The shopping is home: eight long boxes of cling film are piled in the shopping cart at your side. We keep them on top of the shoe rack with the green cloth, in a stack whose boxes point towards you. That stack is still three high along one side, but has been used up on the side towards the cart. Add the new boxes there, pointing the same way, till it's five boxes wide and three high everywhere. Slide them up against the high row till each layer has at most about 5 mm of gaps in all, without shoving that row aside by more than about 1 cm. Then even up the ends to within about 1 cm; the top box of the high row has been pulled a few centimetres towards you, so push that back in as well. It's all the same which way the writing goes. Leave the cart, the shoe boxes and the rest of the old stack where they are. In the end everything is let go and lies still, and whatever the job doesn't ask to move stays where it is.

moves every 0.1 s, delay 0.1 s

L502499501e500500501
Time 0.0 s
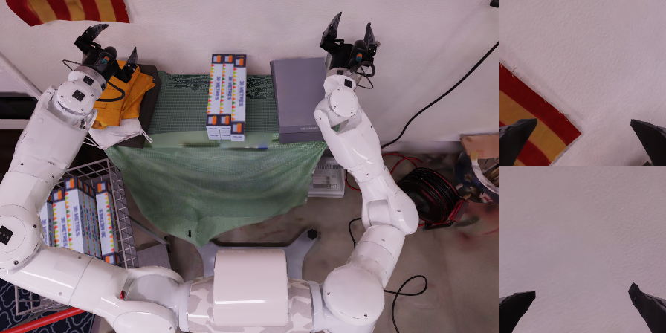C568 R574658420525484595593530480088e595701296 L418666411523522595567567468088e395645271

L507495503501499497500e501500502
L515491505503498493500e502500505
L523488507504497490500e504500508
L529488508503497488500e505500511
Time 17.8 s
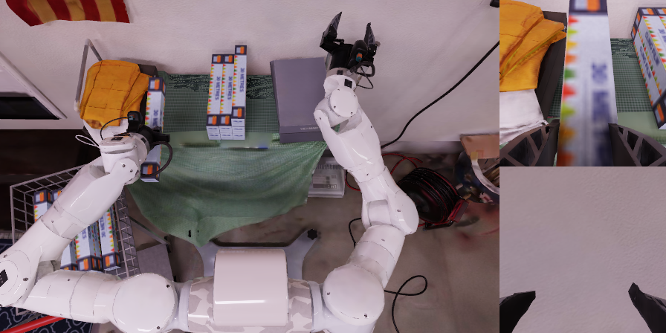C568 R574658420525484595593530480088e595701296 L433709369501571570600500499037e386674262

L516498536496501500490
L516500536496501500490
L515501537495501500490
L515501536495501500490
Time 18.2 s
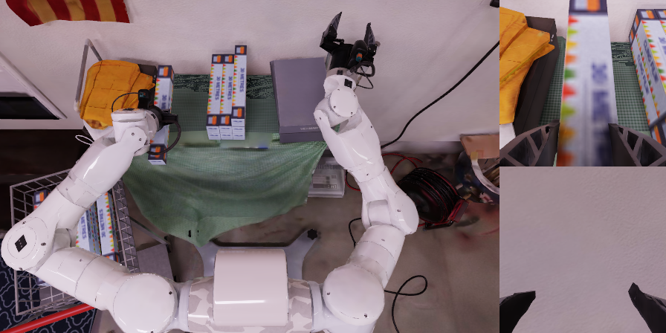C568 R574658420525484595593530480088e595701296 L438710383501576565600500499037e393675278

L514501536495500500490
L514502536495500500490
L514502536496501500490
L515508534496501500490e527489529
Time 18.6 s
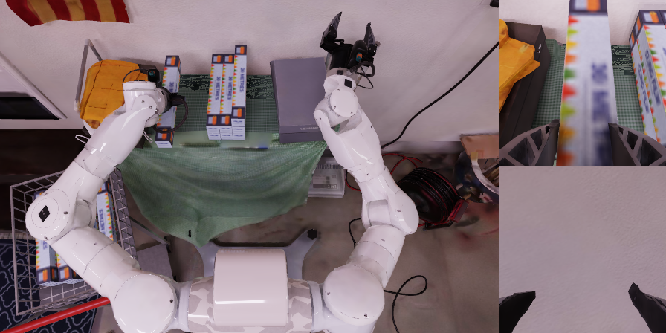C568 R574658420525484595593530480088e595701296 L441712397500581559600500499037e402673292

L514515532497501500490e527490526
L512516531498501500490
L510521525
L510529521
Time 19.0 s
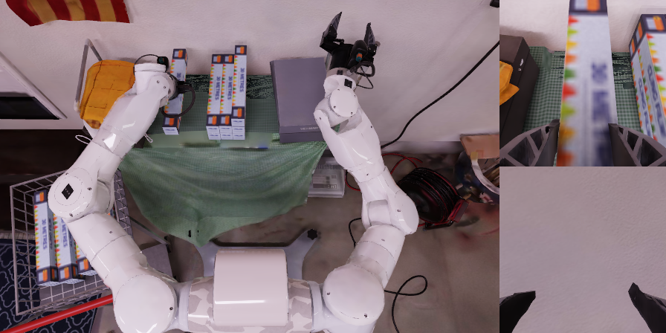C568 R574658420525484595593530480088e595701296 L444718409501582557600500499037e412672301

L508534518498500500490e520502514
L508534516e521500513
L506529517
L506526516
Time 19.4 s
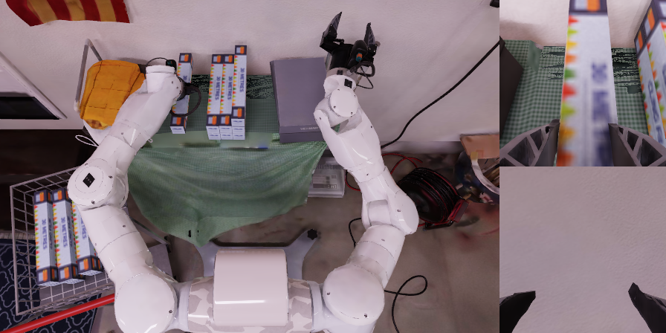C568 R574658420525484595593530480088e595701296 L446731416500583556600500499037e419674306

L506520509
L506518503
L504517502
L504519500e505500502
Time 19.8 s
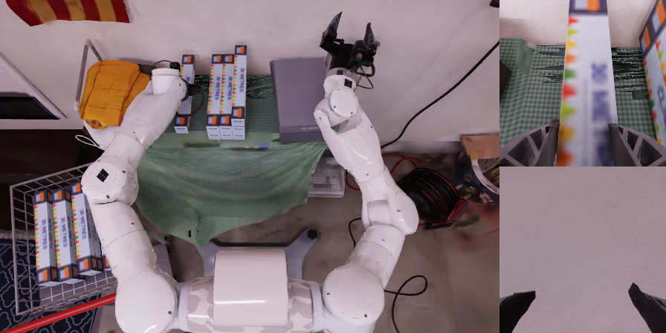C568 R574658420525484595593530480088e595701296 L447739418500583556600500499037e423676308

L504515501e505498502
L503508502
L503504503
L503506501
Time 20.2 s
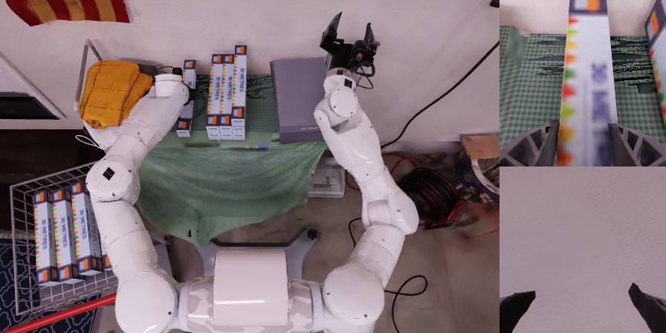C568 R574658420525484595593530480088e595701296 L447744418500583555600500499037e424677309

L503508501
L503508501
L503507501
L503504500
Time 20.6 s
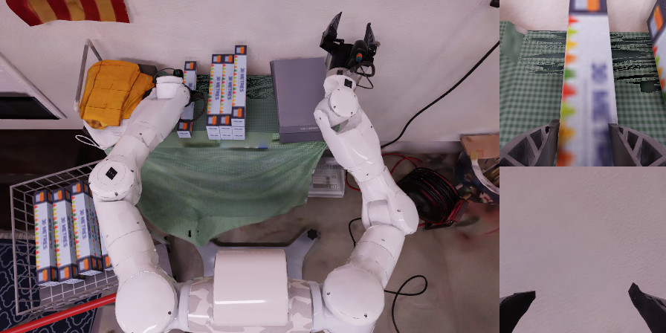C568 R574658420525484595593530480088e595701296 L447747419500583555600500499037e425678309

L503501500
L503500500
L503500500
L503500500
L503500500
L503500500
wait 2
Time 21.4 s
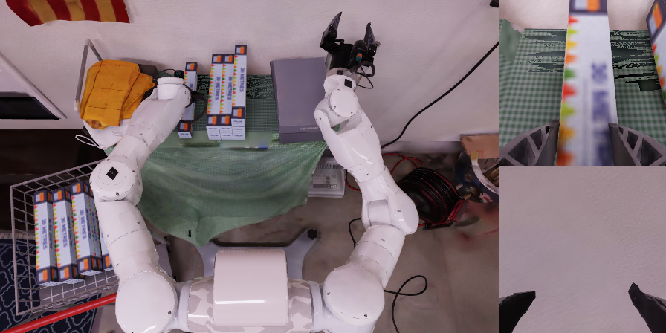C568 R574658420525484595593530480088e595701296 L448747419501583555600500499037e425679309

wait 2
L500500500500500500521
L500500500500500500521
L500500500500500500518
hold
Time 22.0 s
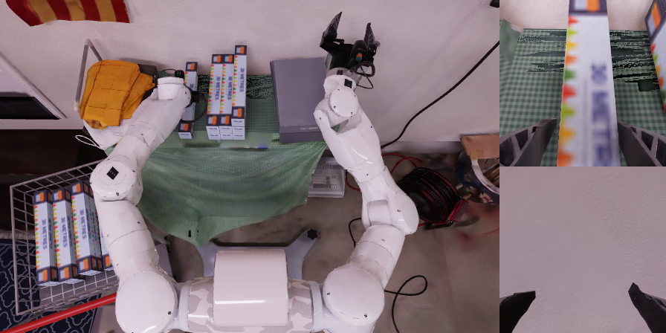C568 R574658420525484595593530480088e595701296 L448747419501583555600500499055e425679309

hold
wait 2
L499496501501496493500
L499491502501492487500
L494493505501489484500
